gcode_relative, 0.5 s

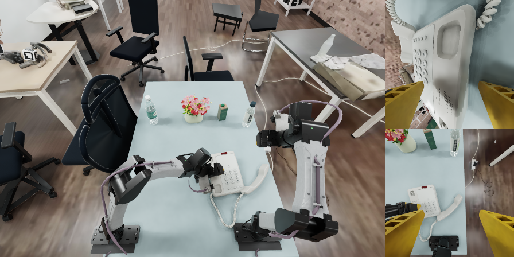R 276 -360 308, 49 -1 -87, -1 -100 1, 94. L 251 -134 42, 10 -64 -76, -2 76 -64, 93. Camera -137 -25 895, 64 -1 -77, -2 -100 0

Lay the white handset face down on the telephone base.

T1 G91 G1 X-3.6 Y-0.7 Z-12.0 A0.5 B0.4 C-2.3 S54.0
T2 G91 G1 X-2.1 Y6.3 Z7.1 A-0.2 B-0.1 C-0.1 S93.9
